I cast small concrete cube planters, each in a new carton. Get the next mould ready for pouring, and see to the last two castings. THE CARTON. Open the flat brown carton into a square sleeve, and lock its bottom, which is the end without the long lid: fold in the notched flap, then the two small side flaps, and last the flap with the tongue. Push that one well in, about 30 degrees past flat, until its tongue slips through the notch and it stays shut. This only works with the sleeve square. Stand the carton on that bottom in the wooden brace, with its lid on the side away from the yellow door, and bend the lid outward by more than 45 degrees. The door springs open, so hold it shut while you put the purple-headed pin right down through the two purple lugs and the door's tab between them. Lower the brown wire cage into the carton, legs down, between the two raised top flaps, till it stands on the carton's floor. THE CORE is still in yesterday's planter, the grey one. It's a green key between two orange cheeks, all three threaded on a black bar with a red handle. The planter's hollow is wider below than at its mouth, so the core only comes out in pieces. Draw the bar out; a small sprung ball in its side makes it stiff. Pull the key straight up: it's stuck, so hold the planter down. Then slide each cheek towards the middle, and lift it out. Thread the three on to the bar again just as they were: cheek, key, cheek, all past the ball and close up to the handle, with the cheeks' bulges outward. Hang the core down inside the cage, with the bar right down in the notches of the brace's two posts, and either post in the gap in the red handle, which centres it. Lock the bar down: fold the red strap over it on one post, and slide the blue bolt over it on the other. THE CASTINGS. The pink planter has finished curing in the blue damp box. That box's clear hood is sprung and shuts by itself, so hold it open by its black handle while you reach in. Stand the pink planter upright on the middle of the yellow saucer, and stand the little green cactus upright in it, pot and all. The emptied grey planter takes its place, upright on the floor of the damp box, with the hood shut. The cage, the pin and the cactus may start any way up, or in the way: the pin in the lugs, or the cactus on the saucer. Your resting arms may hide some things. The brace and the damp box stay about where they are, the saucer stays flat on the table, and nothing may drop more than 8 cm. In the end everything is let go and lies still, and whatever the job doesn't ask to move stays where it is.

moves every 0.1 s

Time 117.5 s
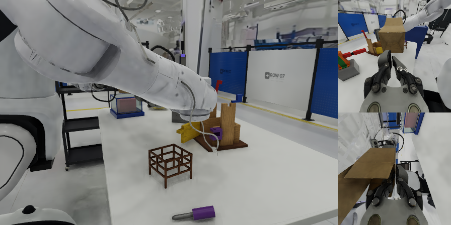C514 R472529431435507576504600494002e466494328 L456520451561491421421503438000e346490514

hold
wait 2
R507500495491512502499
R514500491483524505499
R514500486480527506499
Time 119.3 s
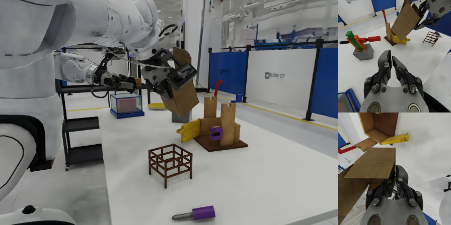C514 R500534416531585543424549457002e459487312 L472526448589521459458503409000e339497498

R518497489476532506499e561480551
R522498492478525507499e570449543
R531497493481517506499e560438536
R541497498489508504499
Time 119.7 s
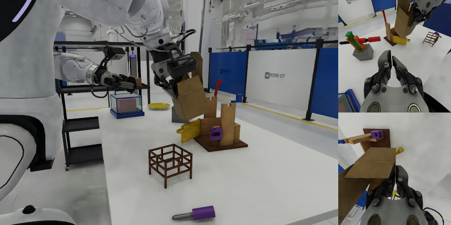C514 R508534414528595512409530472002e479476327 L472526448589521459458503409000e339498498

R543499505495502505499
R537502508497501507499
R534501509498502506499e514481523
R532500509498502505499e514478523
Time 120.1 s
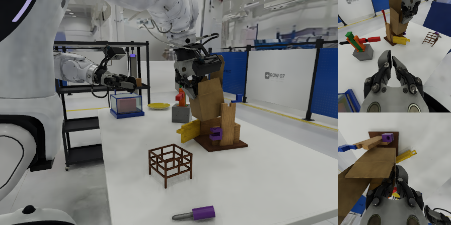C514 R521536417519598507406520472002e484470335 L472526448589521459458503409000e339498498

R533501506497501505499
R520501504499500503499
R509500500
hold
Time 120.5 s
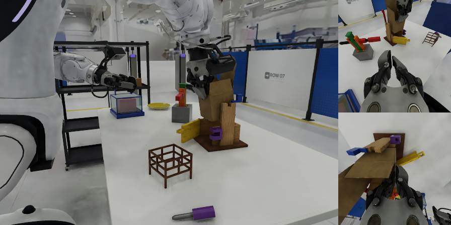C514 R528536418516599506406517471002e487467340 L472526448589521459458503409000e339498498

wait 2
R500505503504501501499
R500511507509500501499
R499512504506500501499
R497510501e501495498
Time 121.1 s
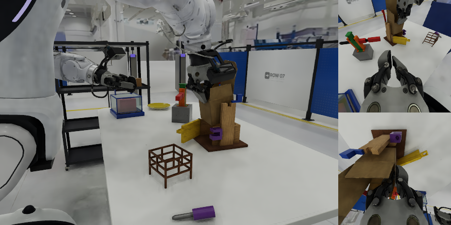C514 R528539420515598513405518473002e486468338 L472526448589521459458503409000e339498498

R499505499e503490499
R502502493
R502503493498501500499
R500503498498500499499
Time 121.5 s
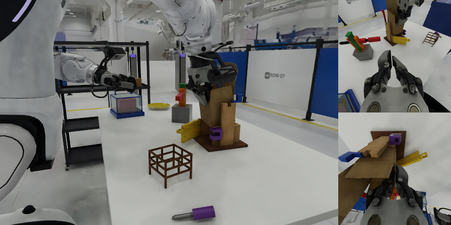C514 R528540419515598513405518473002e486466337 L472526448589521459458503409000e339498498

R499506500496501499499
R499508501496501499499e504494511
R499507500496501500499e504491509
R501505500496500500499
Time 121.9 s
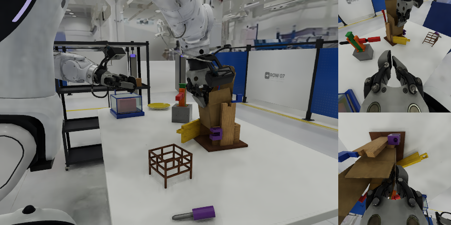C514 R528543420516598508405517473002e488464341 L472526448589521459458503409000e339498498

R501507500496501500499
R500508500497501500499
R499507500
R499505499e502494504
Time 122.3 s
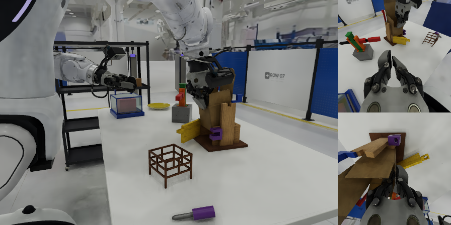C514 R528545420516599505405517473002e488464344 L472526448589521459458503409000e339498498

R499503499e502494503
hold
hold
hold
R501508499498501504499
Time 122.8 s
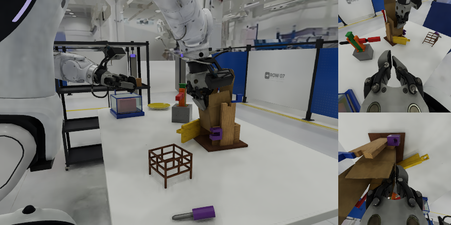C514 R528545420515599505405515473002e488463345 L472526448589521459458503409000e339498498

R503514500497501507499
R503516499498501508499
R502511499499501505499
R502509499499501503499
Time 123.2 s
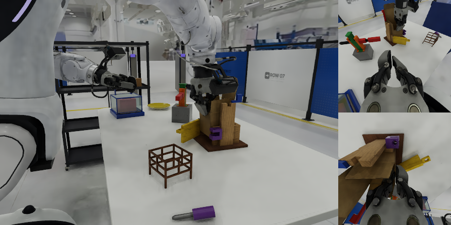C514 R529550420507600503404507473002e489464349 L472526448589521459458503409000e339498498

R501509499499501502499
R501510499499501503499e501498509
R501510499499500503499e501497510
R502506499
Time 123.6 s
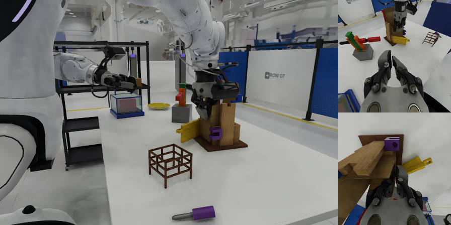C514 R529553420503600501404503474002e489464352 L472526448589521459458503409000e339498498

R503503500499500501499
R504501501499500502499
R504501500
R502500500
